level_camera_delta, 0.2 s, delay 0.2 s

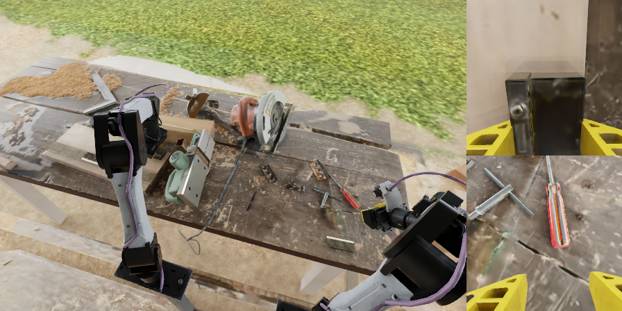R 437 712 354, -25 75 62, 94 3 35, 46. L -304 725 615, -16 98 7, 37 -1 93, 43. Camera 777, 0 78 63, 100 0 0

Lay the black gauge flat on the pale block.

R498502516506492501499 L496508497500499500457
